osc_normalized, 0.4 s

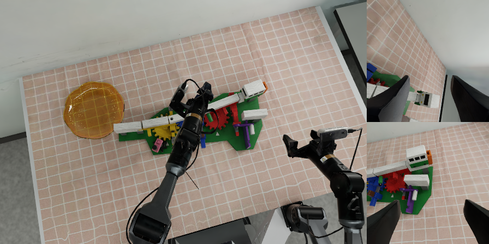R 254 -317 259, 73 3 -69, -9 -99 -13, 90. L 490 -67 240, 73 -50 -46, 22 -47 86, 59. Camera 167 97 1180, 25 -7 -97, -27 -96 0

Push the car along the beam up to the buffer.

[0.000, 0.000, 0.000, 0.000, 0.000, 0.000, -0.78, -0.033, 0.651, 0.153, 0.313, -0.059, 0.045, -0.18]
